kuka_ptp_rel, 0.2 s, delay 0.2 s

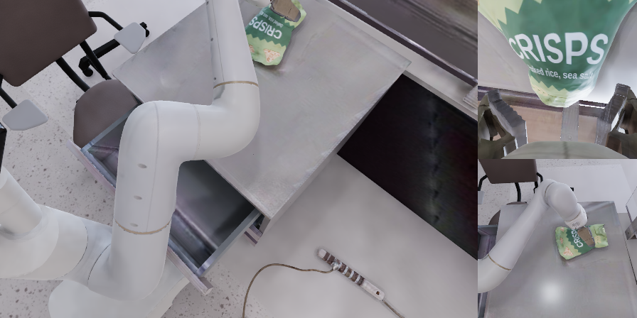R joints 18 39 45 37 -57 88 -142, 817 57 63, 56 -10 -82, -1 99 -13, 141. Camera 230 -327 676, 27 24 -93, 67 -74 0

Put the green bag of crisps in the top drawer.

PTP_REL {A1 -0.24, A2 0.78, A3 -0.40, A4 1.06, A5 -0.22, A6 -1.80, A7 1.10}
GRIP(131.2)
